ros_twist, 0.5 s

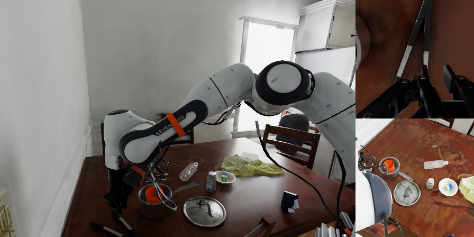R 665 251 146, -1 1 -100, -25 97 1, 27. Camera 182 574 601, 59 -78 -22, -79 -61 3

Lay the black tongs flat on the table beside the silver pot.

twist: {linear: {x: 0.000, y: -0.001, z: -0.001}, angular: {x: 0.00, y: 0.00, z: 0.00}}
gripper: {position: 0.027}
